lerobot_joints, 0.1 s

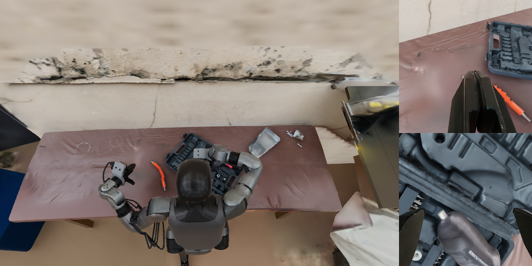R joints -86 -49 70 -13 38 58 37, 295 -45 95, 18 31 -93, 98 -6 17, 81. L joints -2 38 62 -25 -10 52 -84, 221 297 186, 81 -45 -38, -48 -88 2, 0. Camera -175 7 1139, 52 -2 -86, -1 -100 2
{"right_j1.pos": -86.5, "right_j2.pos": -49.1, "right_j3.pos": 69.7, "right_j4.pos": -12.9, "right_j5.pos": 38.2, "right_j6.pos": 58.0, "right_j7.pos": 36.5, "right_grip.pos": 99, "left_j1.pos": -2.4, "left_j2.pos": 38.0, "left_j3.pos": 61.8, "left_j4.pos": -24.8, "left_j5.pos": -10.0, "left_j6.pos": 52.3, "left_j7.pos": -84.3, "left_grip.pos": 0}

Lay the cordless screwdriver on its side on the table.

{"right_j1.pos": -93.4, "right_j2.pos": -55.1, "right_j3.pos": 83.6, "right_j4.pos": -6.7, "right_j5.pos": 22.4, "right_j6.pos": 36.5, "right_j7.pos": 54.8, "right_grip.pos": 100, "left_j1.pos": -2.4, "left_j2.pos": 38.0, "left_j3.pos": 61.8, "left_j4.pos": -24.8, "left_j5.pos": -10.0, "left_j6.pos": 52.3, "left_j7.pos": -84.3, "left_grip.pos": 0}
